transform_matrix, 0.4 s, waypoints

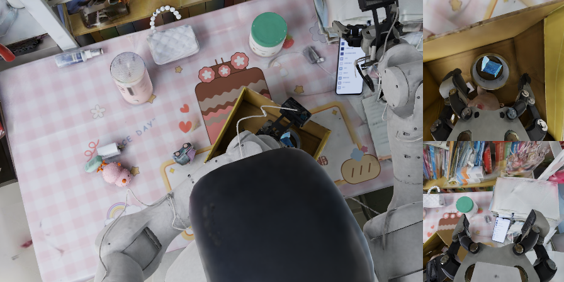R 456 -424 255, 82 -6 -57, -8 -100 -1, 120. L 265 -203 52, 10 -47 -88, -88 -46 14, 111. Camera 135 40 1337, 15 -6 -99, -34 -94 0
right matrix: 0.563 -0.083 0.822 0.456 -0.056 -0.997 -0.062 -0.424 0.825 -0.011 -0.566 0.255; gripper: 0.120
left matrix: 0.468 -0.877 0.105 0.265 -0.756 -0.459 -0.466 -0.203 0.457 0.139 -0.879 0.052; gripper: 0.111

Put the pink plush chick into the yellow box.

right matrix: 0.562 -0.083 0.823 0.456 -0.057 -0.996 -0.061 -0.424 0.825 -0.012 -0.565 0.255
left matrix: 0.360 -0.930 0.074 0.270 -0.816 -0.353 -0.458 -0.181 0.452 0.105 -0.886 0.137; gripper: 0.112
